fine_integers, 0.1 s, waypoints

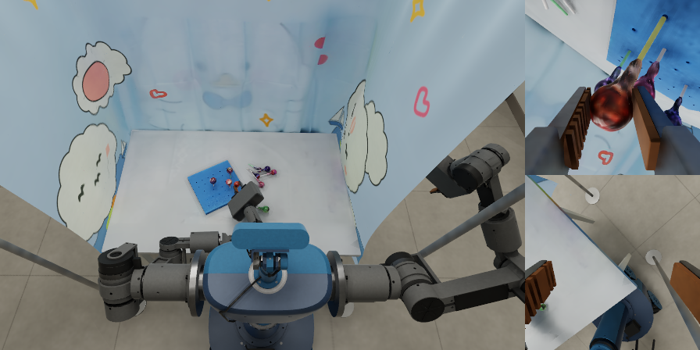R 300 -494 382, 30 1 -95, -67 -71 -22, 68. L 441 105 84, 85 31 -43, -51 70 -51, 23. Camera -174 26 1229, 50 -2 -86, 0 -100 2
29979,-49409,38156,-27601,11413,-4223,6800,44114,10502,8381,-9195,18035,-1572,2317

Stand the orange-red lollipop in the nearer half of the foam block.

29985,-49404,38156,-27600,11411,-4224,6800,44208,10600,8177,-9206,18016,-1541,1006
